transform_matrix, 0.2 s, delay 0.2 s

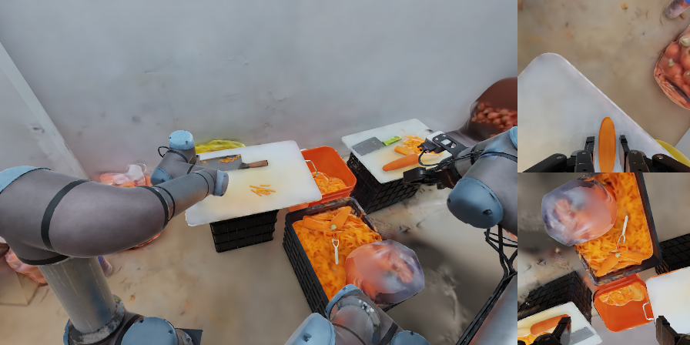R 374 -362 786, 47 3 -88, 1 100 4, 88. L 539 336 460, 7 3 -100, 51 86 6, 28. Camera -112 73 1326, 67 1 -74, 5 -100 3
right matrix: -0.884 0.010 0.467 0.374 0.028 0.999 0.031 -0.362 -0.466 0.040 -0.884 0.786; gripper: 0.088
left matrix: -0.856 0.513 0.068 0.539 0.515 0.857 0.030 0.336 -0.043 0.060 -0.997 0.460; gripper: 0.028

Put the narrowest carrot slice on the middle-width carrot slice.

left matrix: -0.851 0.521 0.068 0.539 0.524 0.851 0.028 0.336 -0.043 0.060 -0.997 0.461; gripper: 0.000
